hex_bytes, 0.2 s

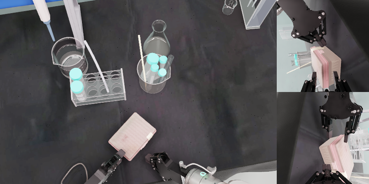R 29 950 140, -71 53 46, -19 -78 60, 0. L -53 931 138, 62 36 70, -24 93 -27, 38. Camera 985, 0 94 33, 100 0 0

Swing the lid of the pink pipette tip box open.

8337C883089385893EFFF7FE7F9856800800800791
